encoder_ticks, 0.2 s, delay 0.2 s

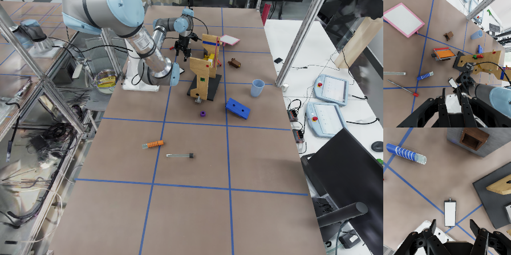R joints 16 -25 78 -113 108 29, 267 105 113, -17 -17 -97, 71 -71 0, 88. L joints -52 -83 -138 -116 -132 -81, 328 323 345, 9 -45 -89, 17 -87 46, 33. Camera 414 -1141 1008, -3 58 -82, 100 6 0
2230,1768,2940,767,3278,2374,88,1459,1109,482,724,543,1131,33

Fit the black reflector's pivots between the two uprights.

2221,1759,2901,805,3279,2381,88,1459,1109,482,724,543,1131,33
